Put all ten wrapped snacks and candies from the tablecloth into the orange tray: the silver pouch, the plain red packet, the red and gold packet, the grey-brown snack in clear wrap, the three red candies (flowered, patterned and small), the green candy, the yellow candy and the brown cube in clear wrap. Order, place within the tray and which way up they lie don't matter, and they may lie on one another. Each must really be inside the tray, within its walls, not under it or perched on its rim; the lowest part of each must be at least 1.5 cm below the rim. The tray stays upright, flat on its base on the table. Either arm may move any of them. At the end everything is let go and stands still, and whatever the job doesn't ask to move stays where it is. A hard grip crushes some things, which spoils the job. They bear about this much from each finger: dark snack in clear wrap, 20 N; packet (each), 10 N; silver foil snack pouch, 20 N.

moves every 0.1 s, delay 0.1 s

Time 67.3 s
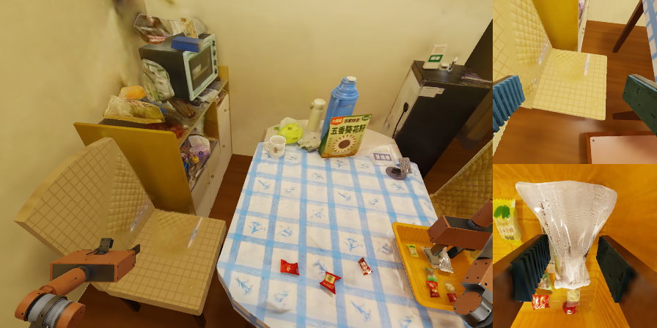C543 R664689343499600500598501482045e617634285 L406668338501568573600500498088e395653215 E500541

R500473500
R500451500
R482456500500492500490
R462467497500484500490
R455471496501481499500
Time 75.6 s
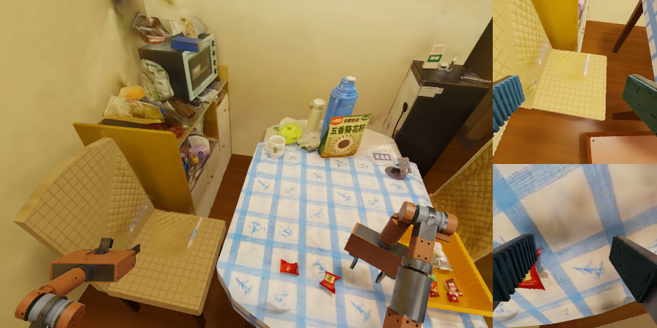C543 R585684325502600498579497439065e571648261 L406668338501568573600500498088e396653215 E500541

R447512495502500503500e467494480
R479504497e488497493
R496500499
hold
hold
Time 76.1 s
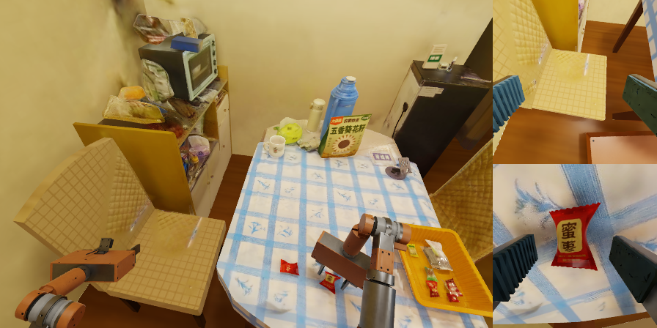C543 R566689323499600500579501439065e557647253 L406668338501568573600500498088e396653215 E500541

hold
R501506500500499499500
R501512501
R500513500499499500500
R500512500
R500511500
R500506499500500500474
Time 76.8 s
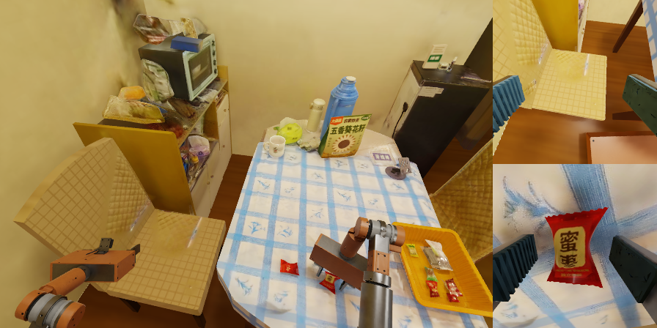C543 R566694324500600500580500440065e557647252 L406668338501568573600500498088e396653215 E500541

R500501499500500500474
R500498500500500500484
R500497500500500500495
R500475500
R500453501
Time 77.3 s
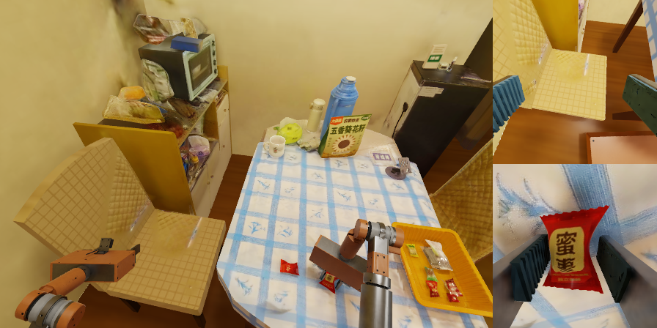C543 R566693323500600499580500440042e558647253 L406668338501568573600500498088e396653215 E500541

R515451509501508500500
R529456513501516500500
R519476509501510499500
R504494504
hold
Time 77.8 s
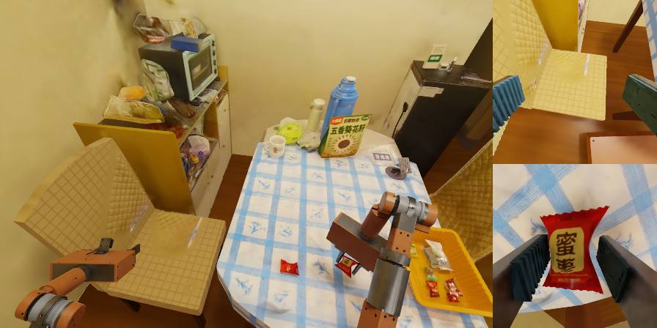C543 R574674327501600500570500429042e560644265 L406668338501568573600500498088e396653215 E500541

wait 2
R510502505500504500500e505499505
R539505518499515498500e518498519
R572507531499527496500e534494536
R596504538500535496500e547489546
R608499537500540498500e555482551
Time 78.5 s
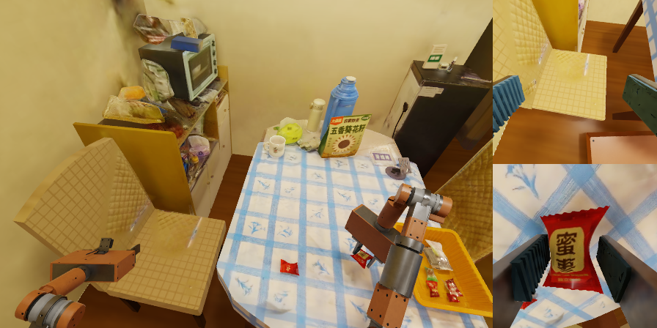C543 R595677335503600498547496412042e570642275 L406668338501568573600500498088e396653215 E500541

R607493532502540500500e557476550
R592489525503536502500e553473541
R570489517503528504500e543475531
R542492510503517503500e526484518
R515496504501506501500e509494506
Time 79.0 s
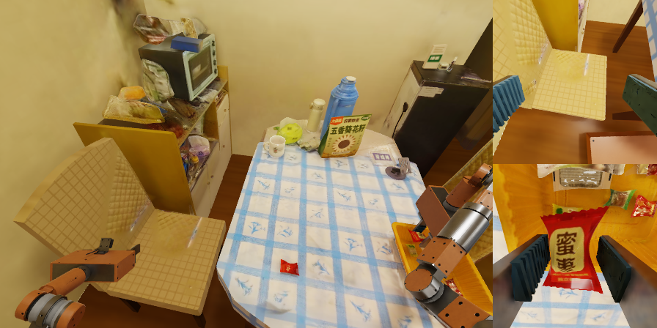C543 R643673349500600500484500401042e595631296 L406668338502568573600500498088e396653215 E500541

R502499501
hold
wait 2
R500506500
R500512500
R499514500
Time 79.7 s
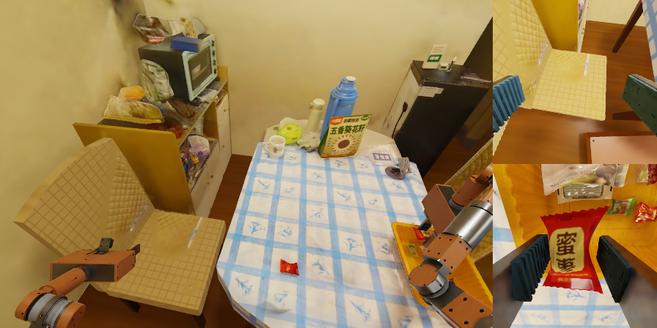C543 R645674350499600500482500402042e597630297 L406668338502568573600500498088e396653215 E500541

R499514499
R500513499
R500513500
R500514500
R499514499
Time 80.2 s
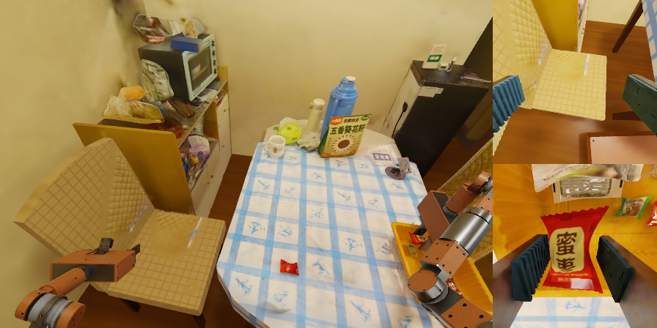C543 R645682350499600500482500402042e597632295 L406668338502568573600500498088e396653215 E500541

R500514499
R500514500
R499513500
R499510500
R500507499
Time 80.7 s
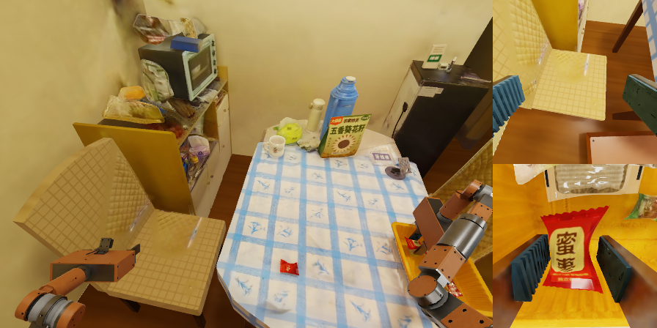C543 R645689350499600500482500402042e596633293 L406668338502568573600500498088e396653215 E500541

R500502500501500500509
R500497500501500500508
R500473500
R500451500
R481456499500502499508
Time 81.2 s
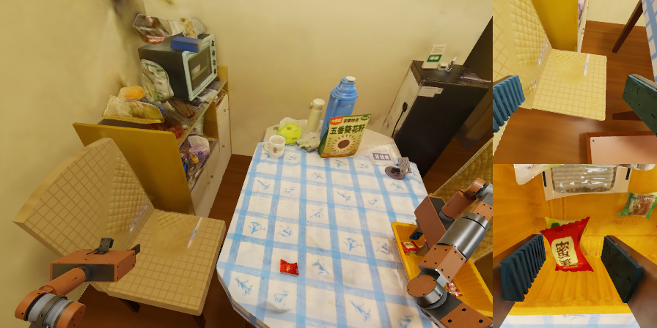C543 R644683349499600500482500402050e595633293 L406668338502568573600500498088e396653215 E500541

R462467496500503499508
R473484499
R494497501
hold
hold
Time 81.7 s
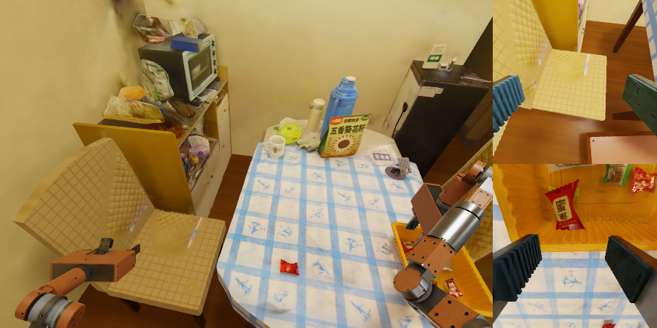C543 R634671349499600500480500402057e588631295 L406668338502568573600500498088e396653215 E500541

hold
R493503501e495502498
R475511501499500499500e483506492
R450521501497499498500e468511484
R427528499496499497500e455513476
R408531495497498497500e446512468
R393529489498498499500e441510462
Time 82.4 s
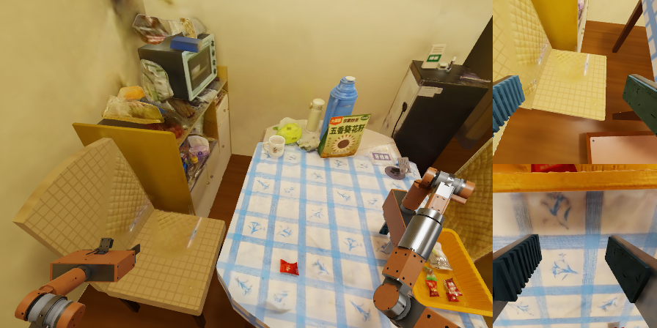C543 R610681349503600496479497402057e574635287 L406668338502568573600500498088e396653215 E500541

R385524484500499500500e440504458
R385517480501499501500e442499456
R392508476502499503500e448495459
R406501477503499504500e457492463
R428497480502500504500e468491472
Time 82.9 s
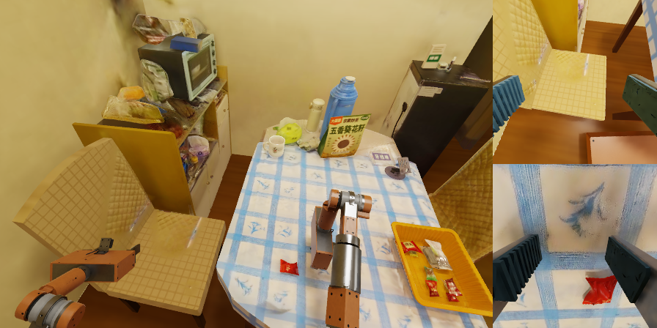C543 R551690340502600498479498402057e545636267 L406668338502568573600500498088e396653215 E500541

R457497487e481494484
R484499495e493497494
R497500499
hold
hold
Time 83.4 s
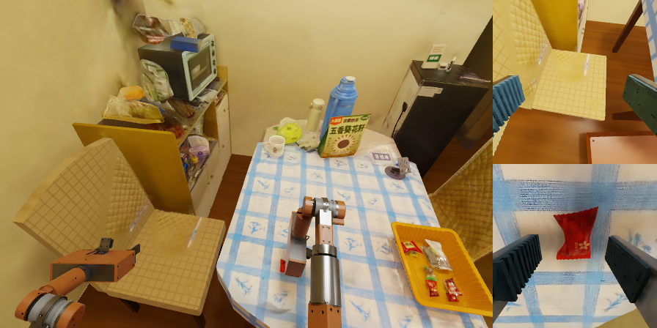C543 R536688336499600500479499402057e537634260 L406668338502568573600500498088e396653215 E500541

hold
R500506500500501500500
R500511500500502500500
R501513499500503500500
R501513500e516511499
R500514499e519513500
R503512500
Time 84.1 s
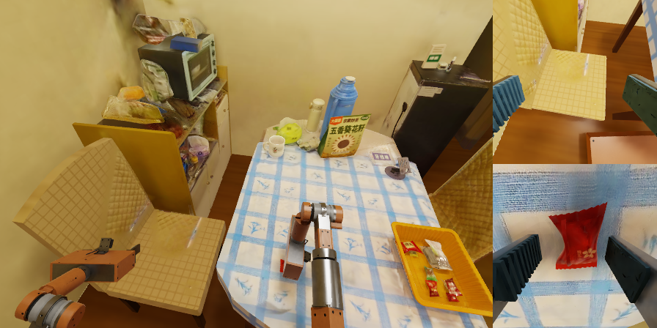C543 R536695336499600500476500403057e540636259 L406668338502568573600500498088e396653215 E500541

R501509499
R500503500500500500482
R500500500500500500482e510505502
R500499500500500500491e512506502
R502500501
